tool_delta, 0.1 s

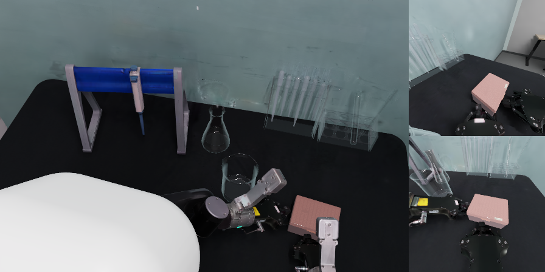R 259 953 414, 5 51 86, 100 0 -6, 0. L 214 952 490, 80 50 32, 37 0 -93, 0. Camera 983, 0 79 61, 100 0 0

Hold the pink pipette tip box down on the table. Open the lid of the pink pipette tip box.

R502500501500500500500 L497497500501500500500
